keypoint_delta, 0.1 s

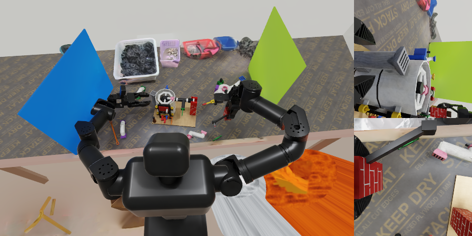R 298 1029 606, -7 100 -2, -6 1 100, 48. L -201 1081 757, 93 25 25, 26 -1 -97, 50. Camera 1178, -1 87 49, 100 1 0

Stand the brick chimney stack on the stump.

R470483516496501547502499459 L500500500499500504501500496
